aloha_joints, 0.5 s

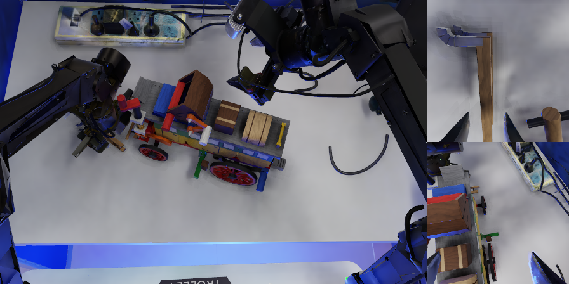R joints 20 98 106 -64 -24 -33, 375 -91 276, 31 57 -77, 87 -49 -1, 86. L joints -22 114 82 -56 -1 -74, 345 164 32, -1 0 -100, 79 -62 -1, 33. Camera -4 10 856, 38 -7 -92, -4 -100 6
[-0.387, 1.982, 1.425, -0.981, -0.010, -1.288, 0.38, 0.358, 1.708, 1.857, -1.111, -0.426, -0.575, 0.98]

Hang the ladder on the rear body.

[-0.385, 1.977, 1.417, -0.965, -0.010, -1.288, 0.00, 0.358, 1.708, 1.857, -1.111, -0.426, -0.575, 0.98]
